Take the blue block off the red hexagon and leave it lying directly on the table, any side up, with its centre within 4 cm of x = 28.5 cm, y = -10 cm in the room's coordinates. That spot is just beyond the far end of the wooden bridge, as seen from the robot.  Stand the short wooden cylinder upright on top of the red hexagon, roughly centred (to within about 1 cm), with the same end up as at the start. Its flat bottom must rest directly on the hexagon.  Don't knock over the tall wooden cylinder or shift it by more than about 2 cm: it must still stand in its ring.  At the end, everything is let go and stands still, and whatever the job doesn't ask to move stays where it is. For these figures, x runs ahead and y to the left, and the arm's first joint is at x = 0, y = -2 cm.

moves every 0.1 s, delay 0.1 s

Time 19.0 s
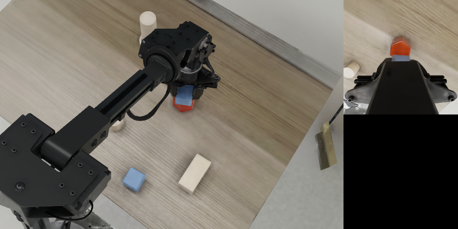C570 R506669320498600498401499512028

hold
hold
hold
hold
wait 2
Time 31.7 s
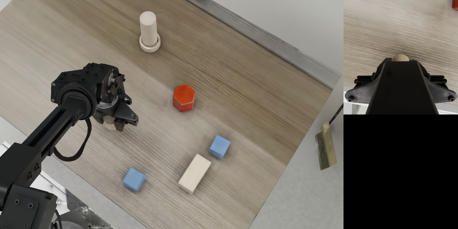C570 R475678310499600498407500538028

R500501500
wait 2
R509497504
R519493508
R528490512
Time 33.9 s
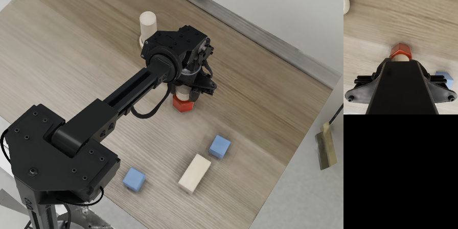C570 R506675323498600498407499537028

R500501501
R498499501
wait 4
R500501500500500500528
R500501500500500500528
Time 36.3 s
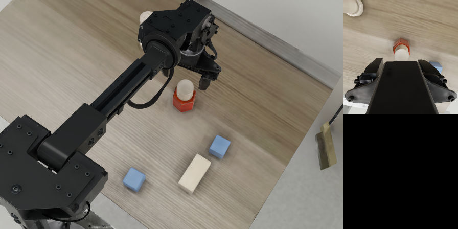C570 R506660323498600499407499536055

R499501499
hold
hold
hold
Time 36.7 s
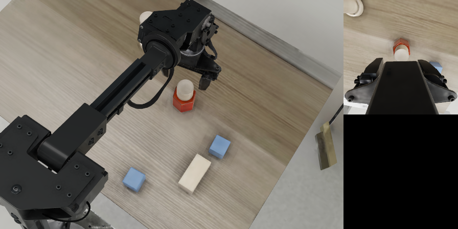C570 R506660323498600499407499536055

hold
hold
hold
hold
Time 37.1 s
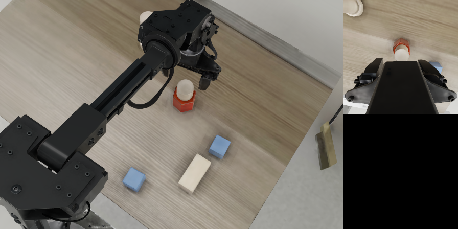C570 R506660323498600499407499536055

hold
hold
hold
hold
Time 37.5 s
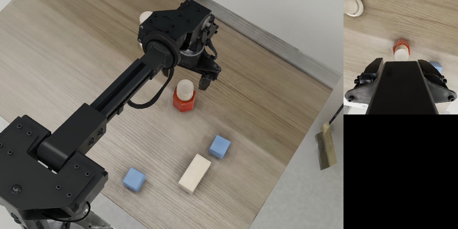C570 R506660323498600499407499536055

done
